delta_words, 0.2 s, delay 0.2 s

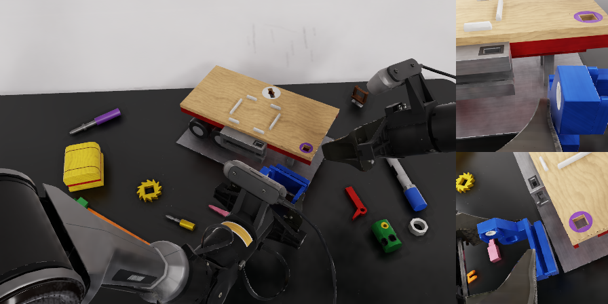R 161 429 356, -64 66 40, 72 32 62, 80. L 66 509 326, 53 33 78, 82 5 -58, 66. Camera 567, -2 78 62, 100 3 0

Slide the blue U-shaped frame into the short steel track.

R open 1 L right 1 up 6 away 17 tipaway 2 ccw 3 tipright 4 close 41
